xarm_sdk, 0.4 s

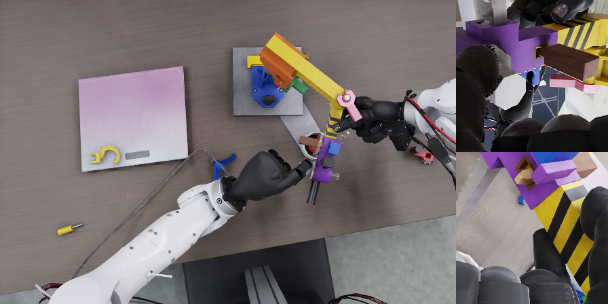R 432 -178 222, 13 99 0, -5 0 100, 26, tips 10 -123 196, 13 -163 191, -3 -123 118, 10 -123 107, 23 -120 99. L 363 -105 221, -12 -97 -21, 63 -24 74, 17, tips -17 127 194, -18 153 192, -27 122 116, -12 121 111, 6 120 104. Camera 347 50 1167, 8 -1 -100, -16 -99 0
right.set_servo_cartesian([431.9, -177.8, 221.8, 89.8, 3.0, 172.5])
right.set_gripper_position(240)
right.move_thumb(10.1, -122.6, 195.5)
right.move_index(13.3, -162.7, 190.9)
right.move_middle(-2.5, -122.6, 118.2)
right.move_ring(10.1, -123.0, 107.3)
right.move_little(23.4, -120.4, 99.0)
left.set_servo_cartesian([363.0, -105.1, 220.6, 106.0, 39.8, 3.5])
left.set_gripper_position(160)
left.move_thumb(-16.9, 126.7, 194.3)
left.move_index(-18.0, 153.0, 192.2)
left.move_middle(-27.4, 122.3, 116.5)
left.move_ring(-11.8, 120.6, 111.4)
left.move_little(6.1, 119.5, 103.6)

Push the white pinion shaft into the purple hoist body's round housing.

right.set_gripper_position(419)
right.move_thumb(5.7, -117.9, 197.8)
right.move_index(10.5, -167.8, 193.5)
right.move_little(23.5, -120.3, 99.1)
left.set_servo_cartesian([363.0, -105.0, 220.5, 106.1, 39.7, 3.6])
left.set_gripper_position(0)
left.move_thumb(-17.1, 126.7, 194.3)
left.move_index(-18.1, 153.3, 192.4)
left.move_middle(-27.5, 122.3, 116.4)
